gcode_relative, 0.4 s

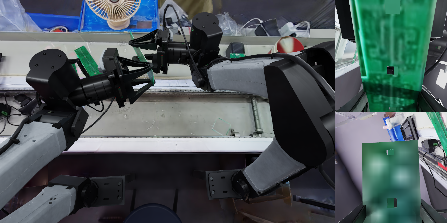R 364 68 297, 14 99 -6, -32 -1 -95, 46. L 272 34 327, 31 -95 -9, 31 1 95, 46. Camera 65 10 684, 30 -5 -95, -5 -100 3

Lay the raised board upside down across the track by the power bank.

T1 G91 G1 X1.4 Y0.1 Z1.5 A0.0 B-0.5 C0.0 S36.3
T2 G91 G1 X0.6 Y0.1 Z0.2 A0.1 B0.0 C0.1 S64.0
